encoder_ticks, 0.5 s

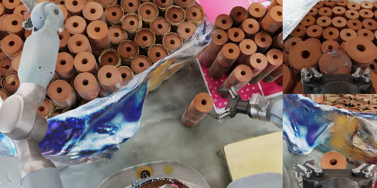R joints -51 -2 -30 104 53 13 -18, 337 -317 444, 45 57 -69, 79 -62 0, 99. L joints -14 -77 39 -30 -107 25 -54, 816 286 511, 52 32 -79, 52 -85 0, 79. Camera 116 13 1631, 25 -6 -97, -23 -97 0
1472,2022,1701,3233,2649,2193,1840,99,1890,1170,2494,1709,831,2337,1430,79

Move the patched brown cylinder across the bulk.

1472,2022,1701,3233,2649,2193,1840,100,1856,1199,2471,1638,799,2368,1351,38
